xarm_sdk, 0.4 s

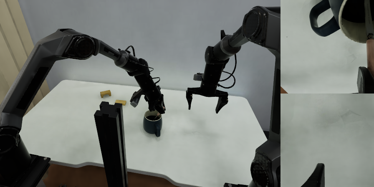R 357 -228 166, -4 -1 -100, -5 -100 1, 99. L 356 -65 130, 1 -47 -88, 100 -7 5, 11. Camera -228 -75 622, 81 14 -57, 17 -98 0
right.set_servo_cartesian([357.1, -228.1, 166.3, 179.5, 2.3, -3.0])
right.set_gripper_position(843)
left.set_servo_cartesian([356.4, -64.9, 130.5, 176.6, 27.8, 84.5])
left.set_gripper_position(93)

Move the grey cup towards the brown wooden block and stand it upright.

right.set_servo_cartesian([357.2, -228.1, 166.4, 179.5, 2.2, -2.9])
right.set_gripper_position(850)
left.set_servo_cartesian([359.8, -72.1, 128.3, 174.4, 24.0, 83.7])
left.set_gripper_position(42)
